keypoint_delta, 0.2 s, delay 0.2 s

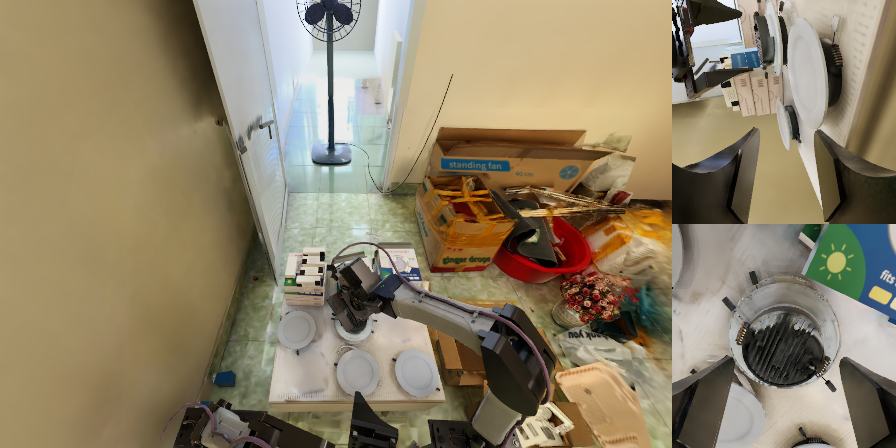R 54 747 354, -31 87 37, 78 1 63, 87. L 55 769 131, 18 27 95, -5 96 -27, 46. Camera 837, 0 72 69, 100 0 0

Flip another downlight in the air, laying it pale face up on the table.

R493502501493495507502495509 L457425519488525486466522504
